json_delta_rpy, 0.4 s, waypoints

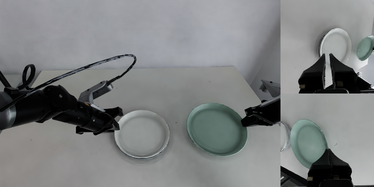R 312 -309 74, 24 36 -90, 14 -93 -33, 3. L 292 100 79, 29 -44 -85, 10 -87 48, 15. Camera 10 9 507, 71 2 -71, 1 -100 -2

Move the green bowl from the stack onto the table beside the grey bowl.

{"right": {"position": {"x": -1.4, "y": -6.6, "z": -3.3}, "rotation": {"roll": 2.0, "pitch": 1.3, "yaw": 0.2}, "grip": 0.00}, "left": {"grip": 0.15}}
